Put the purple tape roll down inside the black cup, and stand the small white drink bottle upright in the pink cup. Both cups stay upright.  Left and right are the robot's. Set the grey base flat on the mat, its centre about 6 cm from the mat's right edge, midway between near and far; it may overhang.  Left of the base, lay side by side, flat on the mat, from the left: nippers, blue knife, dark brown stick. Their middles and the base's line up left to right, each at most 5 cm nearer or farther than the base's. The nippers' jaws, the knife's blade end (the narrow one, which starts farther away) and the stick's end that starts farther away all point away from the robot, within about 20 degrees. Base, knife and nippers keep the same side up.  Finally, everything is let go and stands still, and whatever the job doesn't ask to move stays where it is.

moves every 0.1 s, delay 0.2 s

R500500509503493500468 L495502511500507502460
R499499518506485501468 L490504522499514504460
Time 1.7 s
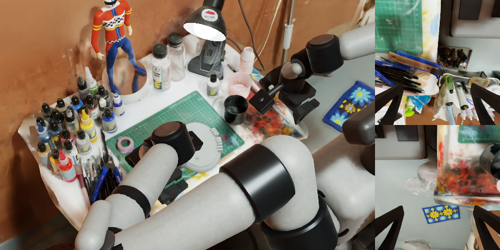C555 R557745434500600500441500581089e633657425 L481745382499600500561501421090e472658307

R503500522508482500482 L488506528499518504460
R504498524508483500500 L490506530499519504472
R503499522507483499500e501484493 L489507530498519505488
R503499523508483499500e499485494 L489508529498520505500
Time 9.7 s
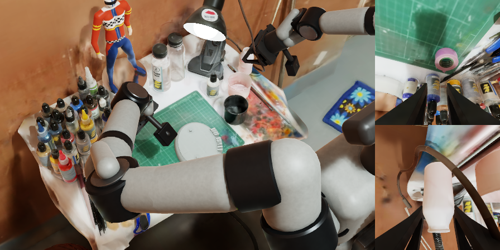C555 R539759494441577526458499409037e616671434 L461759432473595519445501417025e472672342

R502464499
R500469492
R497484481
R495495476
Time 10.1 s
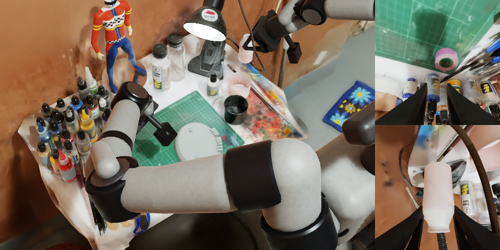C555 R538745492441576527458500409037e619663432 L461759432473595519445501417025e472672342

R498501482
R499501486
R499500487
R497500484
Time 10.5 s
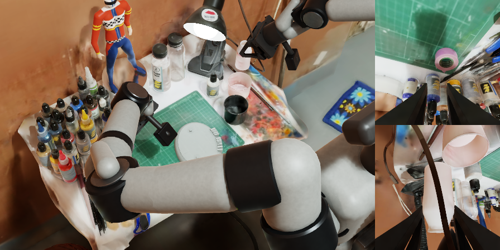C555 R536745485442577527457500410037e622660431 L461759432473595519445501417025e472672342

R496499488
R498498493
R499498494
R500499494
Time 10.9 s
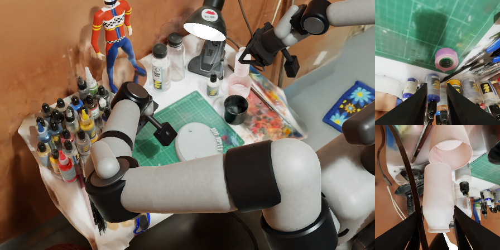C555 R534745479442577527458500409037e623659430 L461759432473595519445501417025e472672342

R500499496
R499498497
R499499497
R500499496
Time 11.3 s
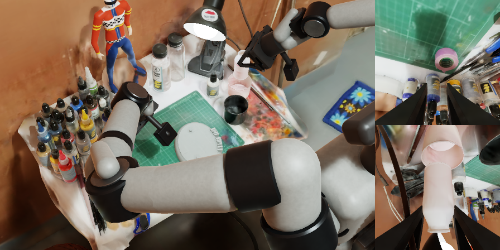C555 R534745476442577527458500409037e624659430 L461759432473595519445501417025e472672342

R500499497
hold
R501498501
R501499501
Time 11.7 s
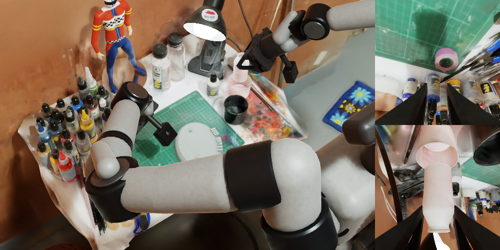C555 R533745475442577527458500409037e624659430 L461759432473595519445501417025e472672342

R501499502
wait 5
R500510500
R500519500
R501526499
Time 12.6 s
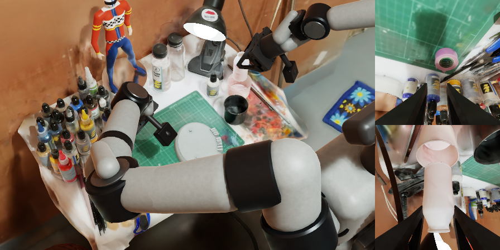C555 R533745475441576528457500410037e624659430 L461759432473595519445501417025e472672342

R499528495
R498523496
R498513498
R499511498
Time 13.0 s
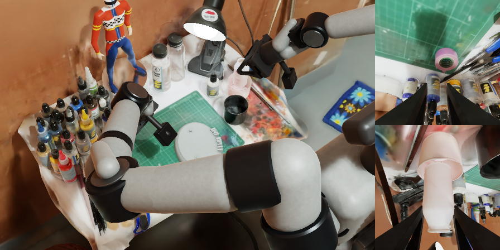C555 R534753476442576528457500410037e622663431 L461759432473595519445501417025e472672342

R498511499
R499512498
R499510498
R498509498
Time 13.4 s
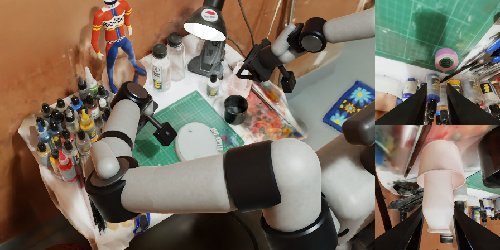C555 R534756476442576528456500410037e622665431 L461759432473595519445501417025e472672342

R498508498
R498507498
R499507499
R499508499
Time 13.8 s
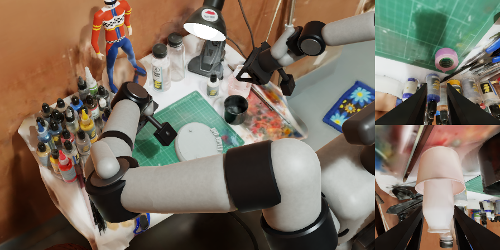C555 R534758476442576528457500410037e621666432 L461759432473595519445501417025e472672342

R498506498
R498504498
R498502498500500500514
R498502498500500500511
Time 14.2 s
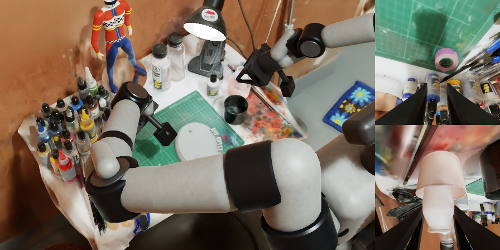C555 R534760476442576528456500410037e621667432 L461759432473595519445501417025e472672342

R498503498500499500506
R498503498
R498502498
hold
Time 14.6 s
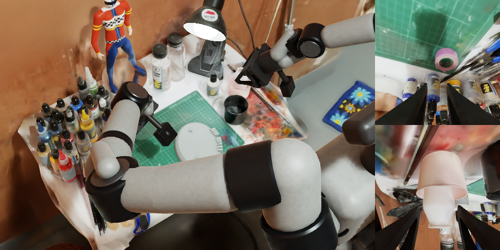C555 R534760476442576528456501410048e621667432 L461759432473595519445501417025e472672342

hold
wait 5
R507490496 L498508500
R514481493 L496517500
R522474492 L496522500
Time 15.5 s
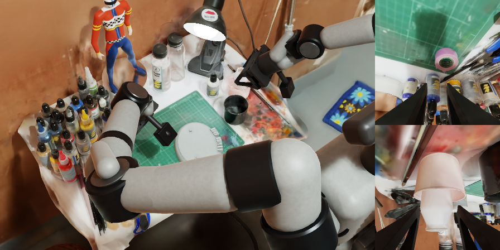C555 R534760475442577528457500410048e622666431 L461759432473594519445501417025e472673342

R525469497 L499524500
R528470500498505496500 L501520501
R531474504494509492500 L501516501
R521482506496507494500 L500509502
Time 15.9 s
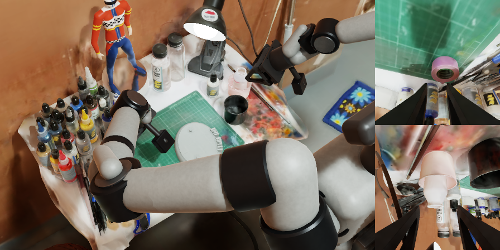C555 R542750471444578527456499410048e628658428 L460768431473595518445500417025e473676344

R523488509497508493500 L499506502
R530492509494510490500 L498505503
R536494513493512489500 L498503502
R532492518496512490500
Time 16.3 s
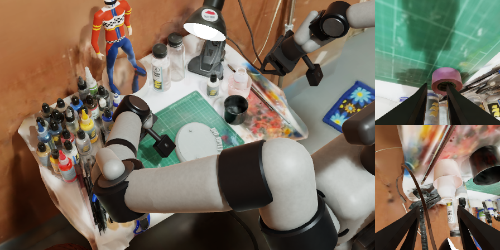C555 R554746472458588523444496417048e630652425 L460772432473595518445500417025e474679345

R522496512498508493500
R517499507498505495495
R517500507498505495495
R517499508498505496495
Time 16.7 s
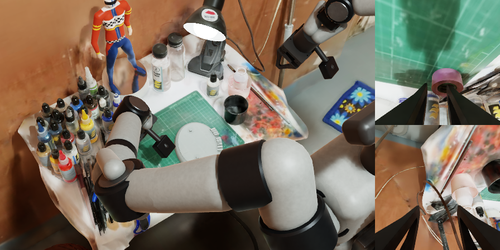C555 R562746476468592522437497422046e631650424 L460772432473595518445500417025e474679345

R512498506499504497495
R510499504499504497495
R509499503498504496495
R507499504498504496495
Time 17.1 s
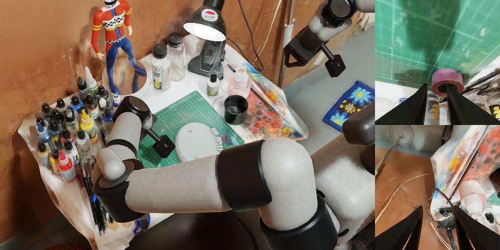C555 R567747477474594521433498426038e631650424 L460772432473595519445501417025e474679345

R505498505499504497495
R503499502499503497495
R505499502499503497495
R504499503499503497495
